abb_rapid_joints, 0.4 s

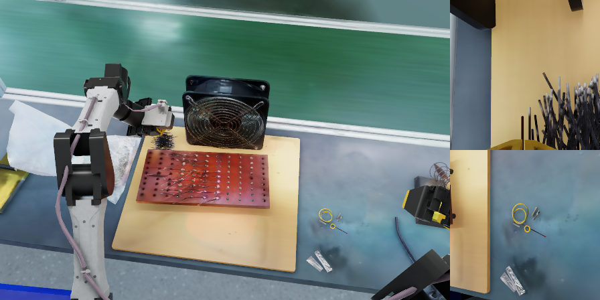R joints -49 99 96 -90 -40 -42, 279 -385 226, 47 46 -76, 0 -86 -52, 94. L joints 9 147 127 -61 37 101, 538 222 35, 24 -56 -79, -96 0 -29, 0. Camera -116 -44 968, 54 7 -84, 13 -99 0
T_ROB_R: MoveAbsJ [-49.1,99.4,96.0,-89.6,-40.4,-41.8], vmax, fine, tool0;
T_ROB_R: g_MoveTo 94.0;
T_ROB_L: MoveAbsJ [9.4,146.6,127.1,-60.5,36.7,101.5], vmax, fine, tool0;
T_ROB_L: g_MoveTo 0.0;

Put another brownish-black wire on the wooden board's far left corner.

T_ROB_L: MoveAbsJ [9.3,149.2,129.6,-61.3,39.4,102.3], vmax, fine, tool0;
